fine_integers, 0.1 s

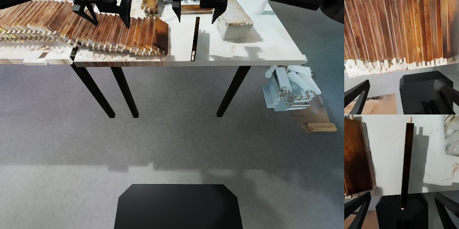R 717 -48 117, 24 -2 -97, -9 -100 0, 99. L 684 208 124, 24 -3 -97, -15 -99 -1, 99. Base. Camera 219 27 382, 50 0 -87, 0 -100 0
71706,-4789,11748,31076,-1357,3750,9904,68356,20803,12382,31013,-2286,3732,9900,0,0,0

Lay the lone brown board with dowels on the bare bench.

71710,-4802,11746,31068,-1351,3762,9904,68359,20828,12383,31031,-2273,3728,9900,985,-185,0
